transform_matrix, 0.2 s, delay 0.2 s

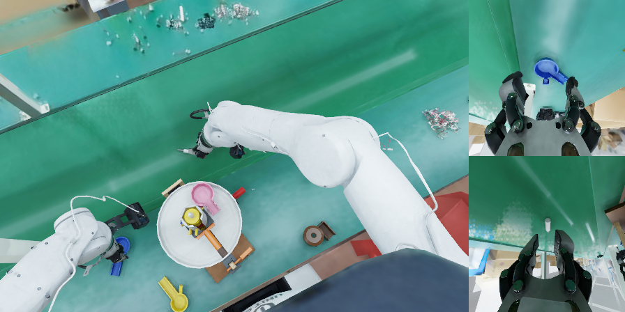R 563 -30 43, 25 34 -91, -80 60 0, 30. L 383 304 53, -1 9 -100, -98 -19 -1, 78. Camera 216 4 910, 29 -14 -95, -44 -90 0
right matrix: -0.545 -0.800 0.252 0.563 -0.726 0.600 0.335 -0.030 -0.420 0.000 -0.908 0.043; gripper: 0.030
left matrix: 0.194 -0.981 -0.013 0.383 -0.976 -0.194 0.094 0.304 -0.094 -0.006 -0.996 0.053; gripper: 0.078

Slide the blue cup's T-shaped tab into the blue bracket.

right matrix: -0.546 -0.800 0.249 0.562 -0.726 0.600 0.335 -0.029 -0.417 0.002 -0.909 0.042; gripper: 0.031
left matrix: 0.203 -0.979 -0.014 0.382 -0.975 -0.203 0.085 0.304 -0.086 -0.004 -0.996 0.039; gripper: 0.079
